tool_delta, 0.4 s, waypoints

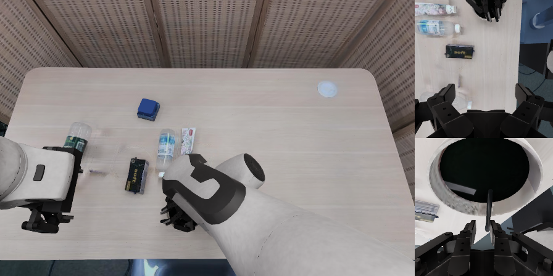R -110 721 49, -65 72 -25, 36 0 -93, 22. L -269 488 76, 1 100 1, -1 1 -100, 85. Camera 808, 0 93 37, 100 0 0

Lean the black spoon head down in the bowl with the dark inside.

R460503426499502500499
